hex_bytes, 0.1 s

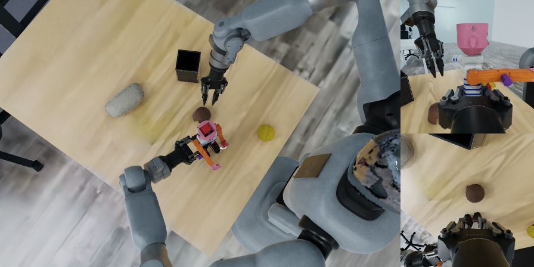R 13 1206 392, -19 87 -46, 95 28 14, 30. L 8 1201 258, 79 27 56, 58 0 -82, 37. Camera 1356, -1 97 22, 100 1 0

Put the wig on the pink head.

89685B8898347DA87AB5B800800800800800800FFF
